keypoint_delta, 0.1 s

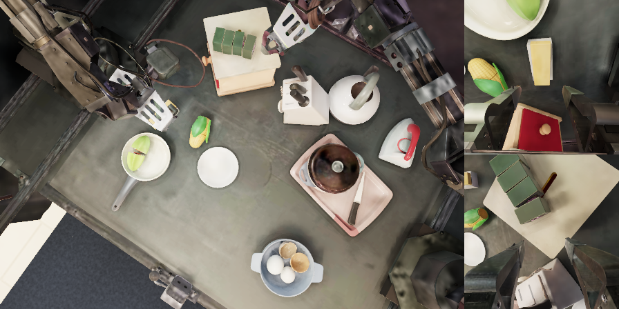R 82 560 330, -45 89 7, 61 25 75, 46. L -162 655 229, 25 93 26, -72 0 69, 57. Camera 726, 0 99 17, 100 0 0

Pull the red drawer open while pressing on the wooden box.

R500500500 L512498514495503497494503483
